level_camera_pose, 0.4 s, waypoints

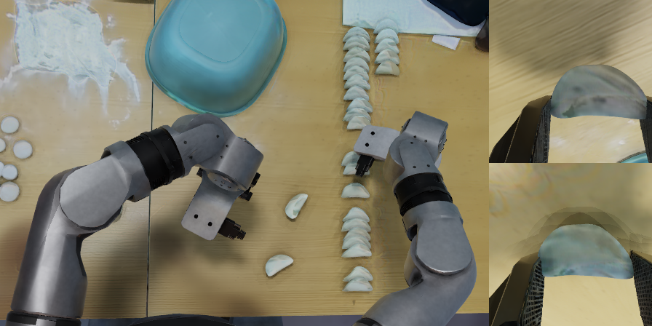R 351 845 127, 28 95 -17, 47 2 88, 40. L 50 801 111, 0 100 1, -89 -1 45, 41. Camera 865, 10 98 17, 99 -10 0
R588711282528595483547502588040 L512700278500600501411499545041

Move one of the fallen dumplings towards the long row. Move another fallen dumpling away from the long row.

R587712282528595483547502588057 L507700279501600498403501477039
